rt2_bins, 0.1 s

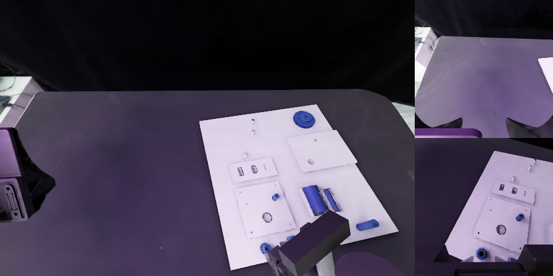R 230 -135 45, 67 33 -66, 44 -90 1, 36. L 332 256 214, 74 2 -68, 1 -100 -2, 73. Camera 215 6 491, 55 -5 -84, -8 -100 1

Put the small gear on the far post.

0 128 128 128 128 128 128 131 128 128 128 128 128 128 0
